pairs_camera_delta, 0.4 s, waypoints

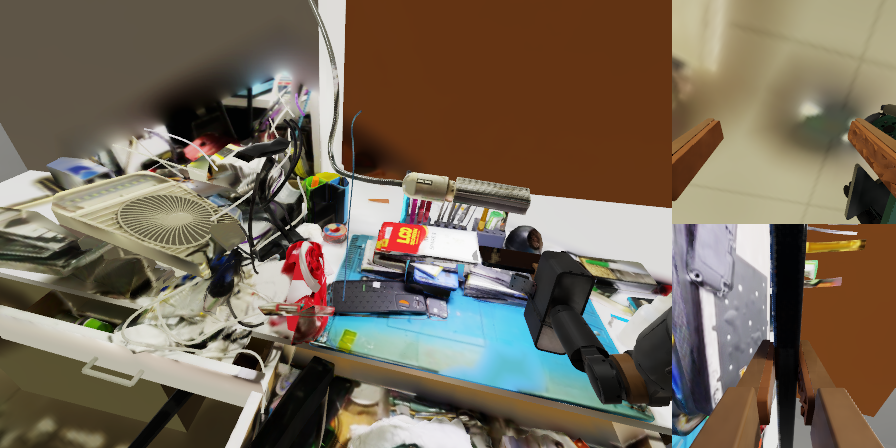R 390 93 621, 29 -31 90, 5 -94 -34, 10. L -414 824 418, 0 73 69, 100 -1 1, 72. Base. Camera 528, 0 -82 -57

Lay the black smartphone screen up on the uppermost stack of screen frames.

R: position x=+1 y=-1 z=+4 rotation rx=+0.2 ry=+0.0 rz=-0.1 grip=-10 | L: position x=+0 y=+0 z=+0 | base forward=+0 left=+0 turn_left=+0.0
